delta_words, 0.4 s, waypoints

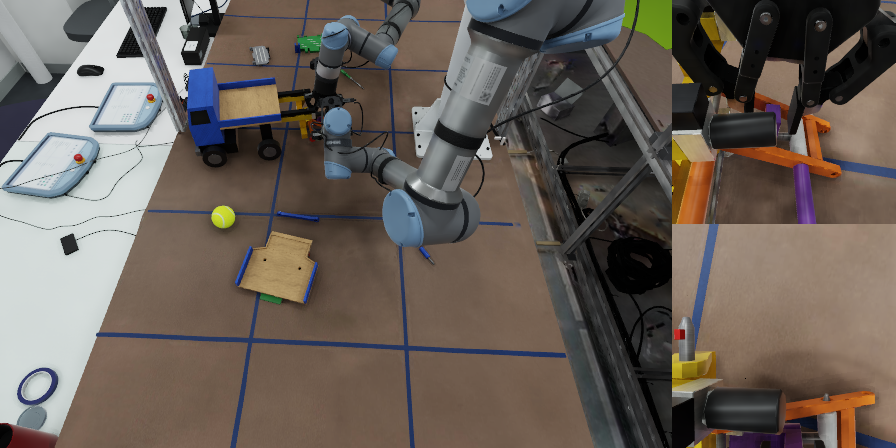R -56 934 1128, -16 99 -3, 97 17 17, 33. L -20 952 1041, -8 77 63, 99 0 13, 33. Camera 998, 0 82 57, 100 0 0

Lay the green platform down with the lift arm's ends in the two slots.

R up 1 away 1 tipaway 0 L right 4 up 32 near 26 tipaway 0 open 1
